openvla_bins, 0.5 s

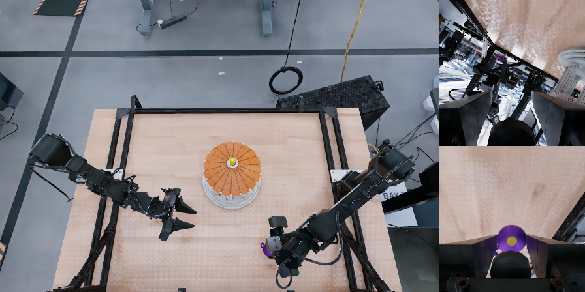R 170 350 885, -47 49 73, 12 86 -50, 37. L -92 245 883, 93 32 17, 6 -60 80, 50. Camera 1040, -2 -41 -91

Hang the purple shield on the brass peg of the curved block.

114 122 126 129 102 131 0 144 140 125 105 140 122 162
